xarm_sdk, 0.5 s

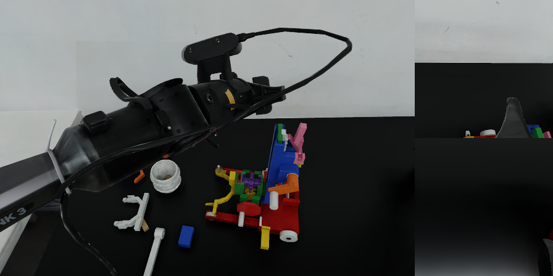R 465 -577 26, 17 0 -98, -2 -100 0, 5. L 374 -42 361, 74 -49 -45, -33 -86 39, 45. Camera 20 25 635, 68 3 -73, -1 -100 -4
right.set_servo_cartesian([464.8, -576.7, 25.9, 180.0, -10.0, -1.2])
right.set_gripper_position(39)
left.set_servo_cartesian([373.7, -42.1, 360.9, 139.2, -53.4, 13.5])
left.set_gripper_position(385)

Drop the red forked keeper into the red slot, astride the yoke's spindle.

right.set_servo_cartesian([465.0, -576.9, 52.4, 179.9, -10.0, -1.1])
right.set_gripper_position(0)
left.set_servo_cartesian([373.9, -41.9, 360.7, 139.2, -53.4, 13.5])
left.set_gripper_position(392)
